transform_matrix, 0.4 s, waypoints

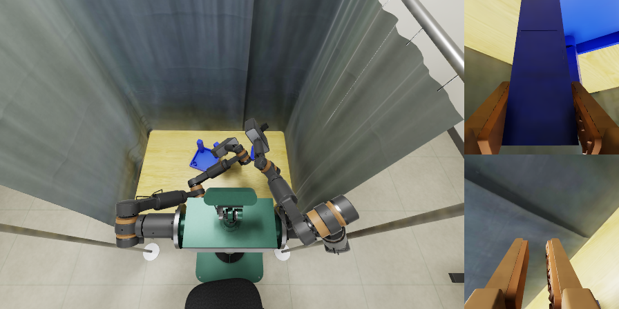R 459 -118 447, 93 -3 -38, -33 -55 -77, 10. L 497 78 168, 49 41 -77, -66 76 -2, 29. Camera -133 2 1233, 48 -1 -88, 0 -100 1
right matrix: 0.188 -0.329 0.926 0.459 -0.834 -0.551 -0.027 -0.118 0.519 -0.767 -0.378 0.447; gripper: 0.010
left matrix: -0.572 -0.655 0.493 0.497 -0.512 0.755 0.409 0.078 -0.640 -0.018 -0.768 0.168; gripper: 0.029

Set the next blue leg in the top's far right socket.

left matrix: -0.597 -0.635 0.490 0.500 -0.485 0.773 0.409 0.082 -0.639 0.007 -0.769 0.159; gripper: 0.024
